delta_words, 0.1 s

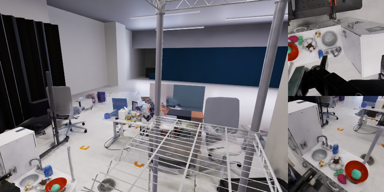R -1090 378 963, -20 97 14, -84 -24 49, 88. Camera 1120, 0 25 97, 100 0 0

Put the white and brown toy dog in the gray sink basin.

R right 6 down 9 away 14 tipaway 0
